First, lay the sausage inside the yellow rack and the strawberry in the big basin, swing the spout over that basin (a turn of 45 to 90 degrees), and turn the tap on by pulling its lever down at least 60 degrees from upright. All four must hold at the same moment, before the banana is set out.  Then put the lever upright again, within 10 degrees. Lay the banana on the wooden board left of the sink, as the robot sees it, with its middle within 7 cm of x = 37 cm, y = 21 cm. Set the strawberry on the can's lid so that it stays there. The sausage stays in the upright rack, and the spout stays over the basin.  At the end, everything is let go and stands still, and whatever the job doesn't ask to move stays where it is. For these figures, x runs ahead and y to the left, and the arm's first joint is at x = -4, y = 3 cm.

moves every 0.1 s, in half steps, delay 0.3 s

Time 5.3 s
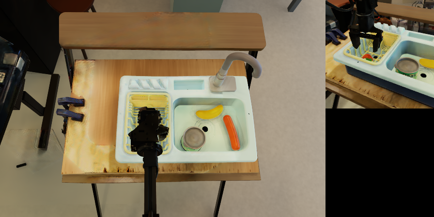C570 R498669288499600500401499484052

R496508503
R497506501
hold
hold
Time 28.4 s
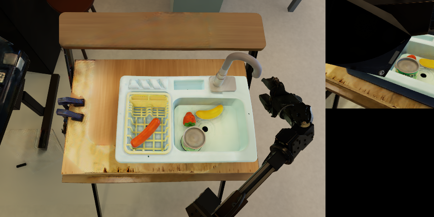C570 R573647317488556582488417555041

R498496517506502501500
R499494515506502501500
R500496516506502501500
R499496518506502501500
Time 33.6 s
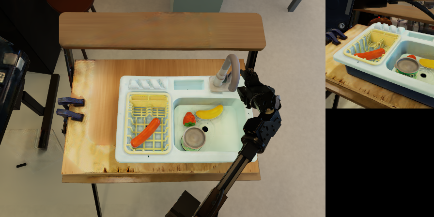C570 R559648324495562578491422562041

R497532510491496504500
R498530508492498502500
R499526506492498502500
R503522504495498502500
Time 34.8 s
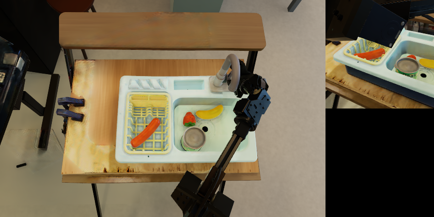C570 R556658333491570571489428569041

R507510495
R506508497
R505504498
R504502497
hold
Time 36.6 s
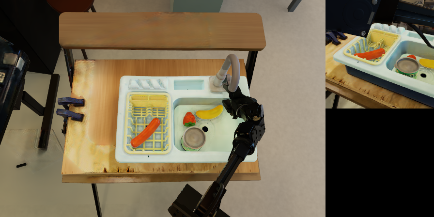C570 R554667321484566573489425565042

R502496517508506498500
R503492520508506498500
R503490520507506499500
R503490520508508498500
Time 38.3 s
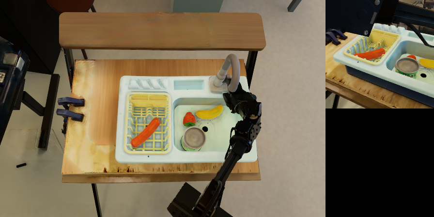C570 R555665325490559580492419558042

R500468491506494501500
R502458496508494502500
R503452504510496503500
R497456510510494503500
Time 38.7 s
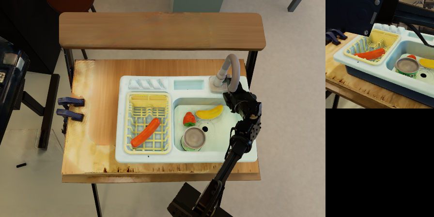C570 R555665326490558581493418557042

R488464514507492504500
R486470517503490504500
R487476520501490503500
R486482517499490502500
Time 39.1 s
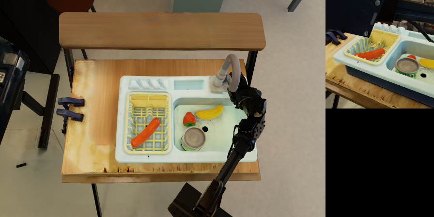C570 R557659328492553584493415553042

R484498512495490502500
R484504509495490502500
R484506505495490502500
R485506499495490504500
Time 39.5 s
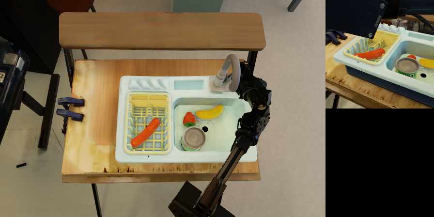C570 R558651332493549587494413548042

R486506497495490504500
R483506498496490503500
R484506496495492502500
R484508496494492503500
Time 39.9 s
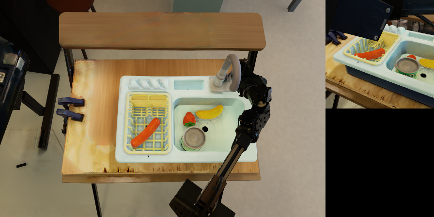C570 R558651333493549587493413548042

R488504498496494503500
R494502499
hold
hold
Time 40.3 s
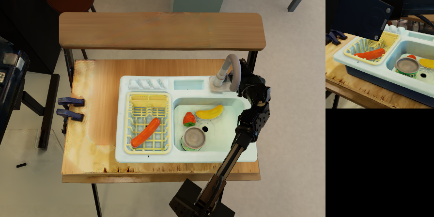C570 R556651333490550586493413549042

hold
hold
R512490474
R524478452
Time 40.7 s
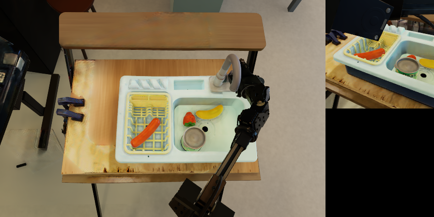C570 R556652333489550586493414550042

R524502443486502497500
R527524437472506494500
R512540443467504494500
R500548450469502495500
R485544456467500494500
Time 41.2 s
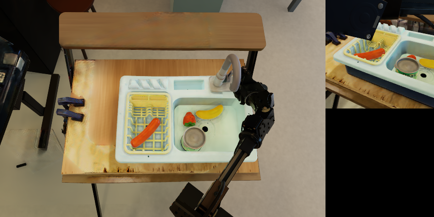C570 R558654326488558581491418557042

R473542458466500495500
R463534464469498495500
R456530472473496495500
R463518480481498497500
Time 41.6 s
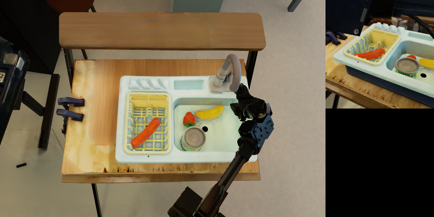C570 R558665316492576564489435576042

R470514484486500497500
R475512484488498498500
R476510485488498498500
R482506488489500499500
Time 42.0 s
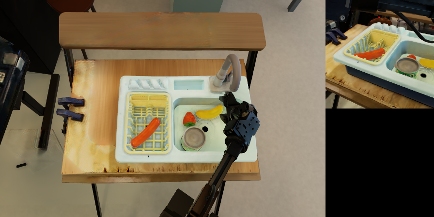C570 R551671312494587549487450586042

R485504490492500498500
R489502492
R490502490496500500500
R491504488494500499500
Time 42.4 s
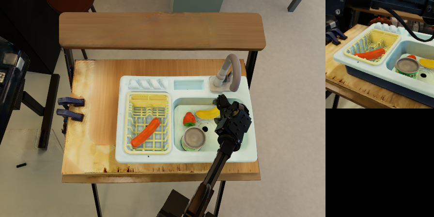C570 R548674310495591542487458590042

R489506487494500499500
R490504490
R494498494
R497496496
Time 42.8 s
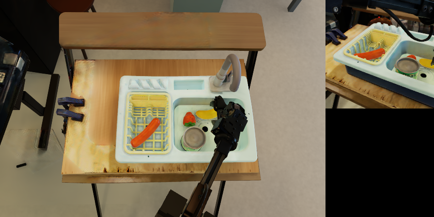C570 R546676309495592538486461591042

R500496496
R500496496
R499496497
R499496497
hold
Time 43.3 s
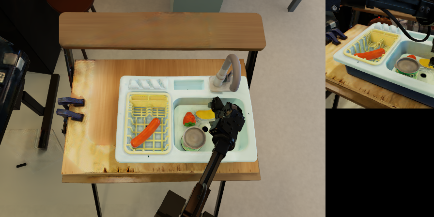C570 R545676308495593537486462592042

hold
hold
hold
R499518506
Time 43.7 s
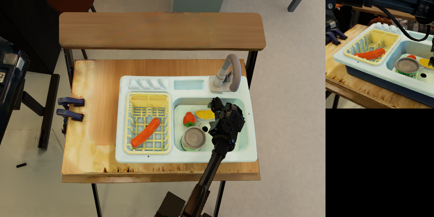C570 R545676308495593537486462592042

R499532511
R497536514
R498528512
R500530513
R501526514
R504526514
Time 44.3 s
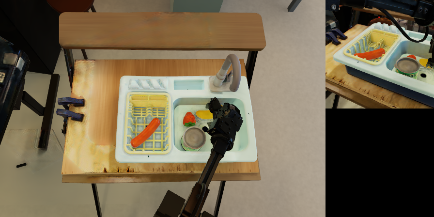C570 R543678308493593536485464592042

R504522514
R504518514
R504520514
R505520516
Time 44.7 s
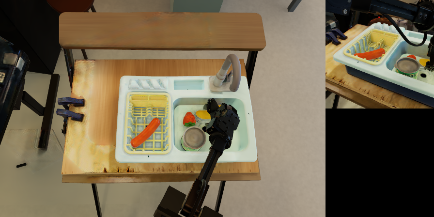C570 R543681308493594534485465593042

R507518513
R505510512
R505506512506500497500
R508506511506500497500
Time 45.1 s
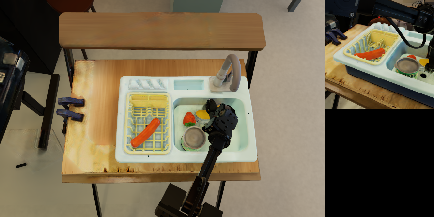C570 R542684309493594534485466593042

R508504511506502497500
R505504512505504498500
R503504506
R503502506
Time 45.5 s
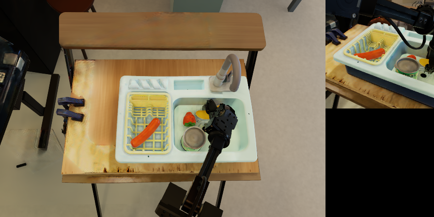C570 R543685309493594534484465592042

R503500504
hold
hold
hold
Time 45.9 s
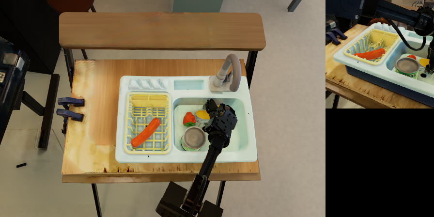C570 R543685310494593535485464592042

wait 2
R500500500500500500460
R502500501500500500460
R500500500500500500473
R500500500500500500474
R500500500500500500474
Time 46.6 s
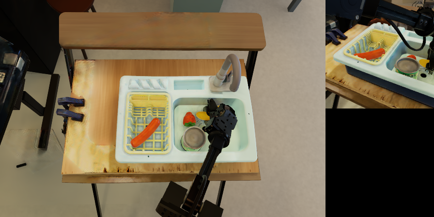C570 R543686310494593535485464592027

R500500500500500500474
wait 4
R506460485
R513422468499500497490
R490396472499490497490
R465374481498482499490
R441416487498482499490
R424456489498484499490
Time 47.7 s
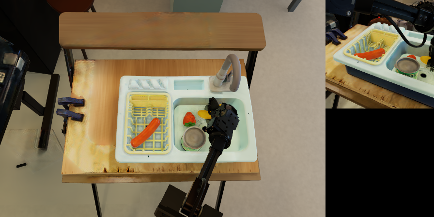C570 R543679309495593537485462591026

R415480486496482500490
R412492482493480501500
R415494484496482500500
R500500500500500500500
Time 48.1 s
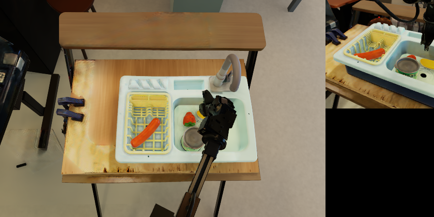C570 R534665308492592539477460589000

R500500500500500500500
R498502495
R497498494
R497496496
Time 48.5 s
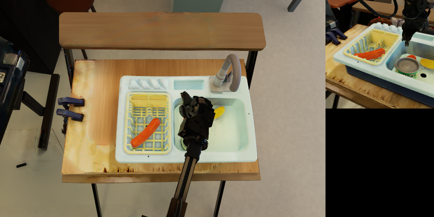C570 R523665307488592537471461588000

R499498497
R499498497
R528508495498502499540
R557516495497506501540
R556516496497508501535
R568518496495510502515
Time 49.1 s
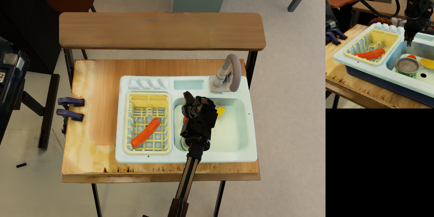C570 R524665307488592537471461588005

R566512499497508501500
R565514497496508503500
R541512495496506503500
R530514496496506503500
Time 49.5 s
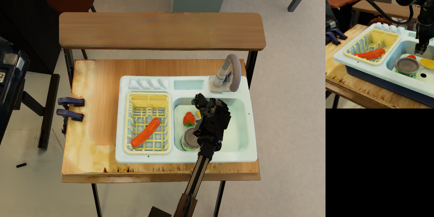C570 R534667307491593537473462589045

R524518497
R524520497497504501500
R522518496497506501500
R518514496
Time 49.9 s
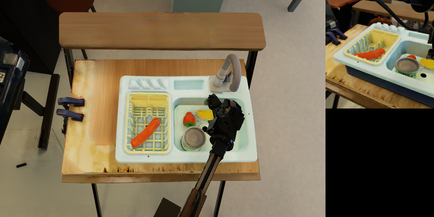C570 R542670307493593537477462590045

R515512497
R511514497
R510514499499504502500
R508518498
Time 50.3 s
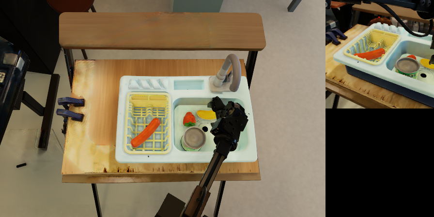C570 R545673306493593535478464591045

R508514498
R507506499
R505504498
R505504498
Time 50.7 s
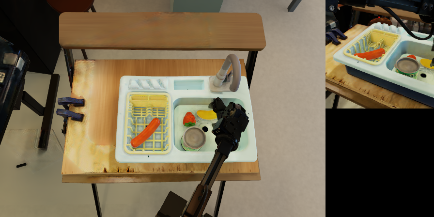C570 R546675307493593535479464591045

R505504498
R505504498
R503502499
hold
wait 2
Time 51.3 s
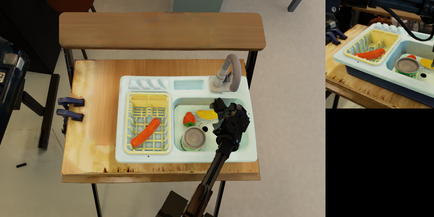C570 R546675306493593535480464591045

R494518506497500501494
R491530513497498501494
R489526512
R492522511
R492518514
R492518511
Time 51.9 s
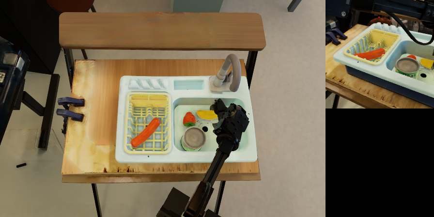C570 R547679307493594534481465592040

R494514511
R495508509
R494508511
R493508512503500499500
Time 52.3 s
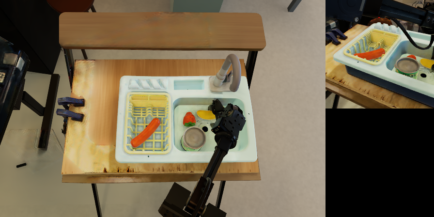C570 R546683308493594534481465592040

R493510512
R494506511
R493502508
R494500506
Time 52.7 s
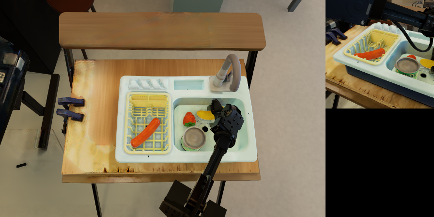C570 R546685309493594534481465592040

R494502506
R494500506
R495502504
R495502504
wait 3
